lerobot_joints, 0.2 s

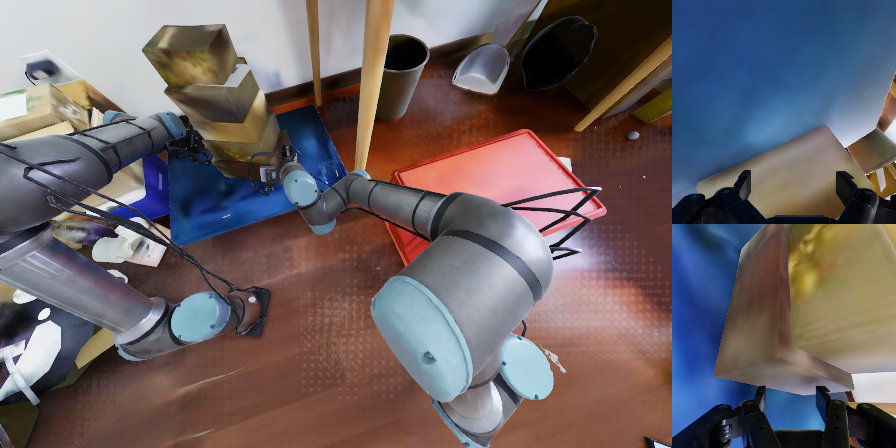R joints 136 -51 90 -184 -101 120, 523 281 192, 69 45 -56, 65 -4 76, 57. L joints 114 -61 91 -100 -148 144, 574 542 181, 18 -85 -50, 90 -7 44, 88. Camera 79 6 766, 36 10 -93, 12 -99 -6
{"right_j1.pos": 135.9, "right_j2.pos": -51.4, "right_j3.pos": 90.4, "right_j4.pos": -184.2, "right_j5.pos": -100.5, "right_j6.pos": 120.2, "right_grip.pos": 65, "left_j1.pos": 114.3, "left_j2.pos": -61.1, "left_j3.pos": 91.3, "left_j4.pos": -100.0, "left_j5.pos": -147.8, "left_j6.pos": 144.1, "left_grip.pos": 100}

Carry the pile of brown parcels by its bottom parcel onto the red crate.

{"right_j1.pos": 136.1, "right_j2.pos": -49.8, "right_j3.pos": 88.0, "right_j4.pos": -183.2, "right_j5.pos": -100.7, "right_j6.pos": 120.3, "right_grip.pos": 64, "left_j1.pos": 113.8, "left_j2.pos": -61.1, "left_j3.pos": 92.7, "left_j4.pos": -100.3, "left_j5.pos": -149.4, "left_j6.pos": 145.3, "left_grip.pos": 100}
